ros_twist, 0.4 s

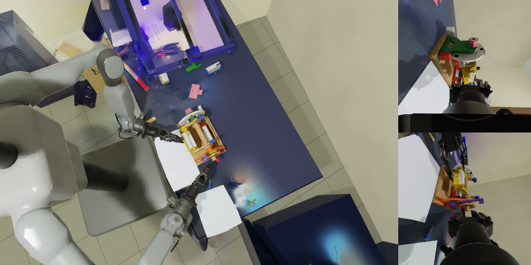R 562 -181 145, 78 60 -21, 25 1 97, 26. L 484 -21 119, 78 -62 1, 0 2 100, 58. Camera 461 -308 1344, 9 23 -97, 93 -36 0

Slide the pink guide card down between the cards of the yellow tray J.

right_twist: {linear: {x: 0.000, y: 0.000, z: 0.000}, angular: {x: 0.00, y: 0.00, z: 0.00}}
right_gripper: {position: 0.026}
left_twist: {linear: {x: -0.029, y: 0.025, z: -0.001}, angular: {x: 0.00, y: 0.00, z: 0.00}}
left_gripper: {position: 0.057}
